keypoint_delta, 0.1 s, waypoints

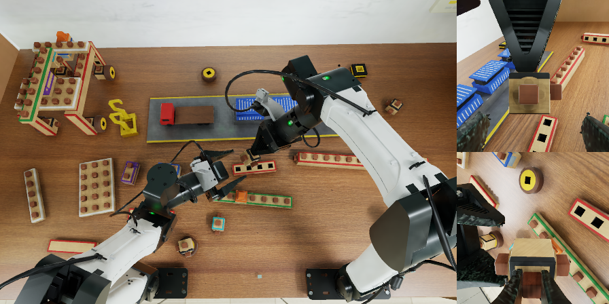R 60 603 239, -59 78 -18, 67 61 43, 13. L 7 622 204, 87 15 46, 44 14 -89, 66. Camera 785, -1 93 36, 100 1 0

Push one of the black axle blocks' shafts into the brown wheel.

R501500500508507505490492494 L508496505498500502502503495
